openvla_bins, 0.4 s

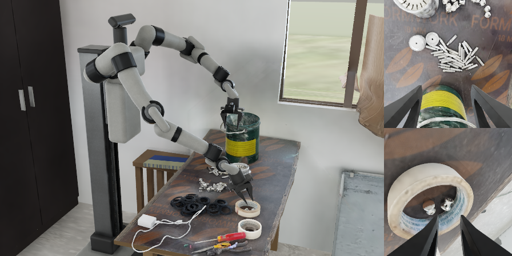R 230 293 1750, 45 87 17, 88 -47 8, 24. L 183 -7 2002, -5 99 15, -97 -9 24, 55. Camera 924, 0 -94 -34

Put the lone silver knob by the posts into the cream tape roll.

96 82 115 128 128 128 71 128 128 128 128 128 128 157
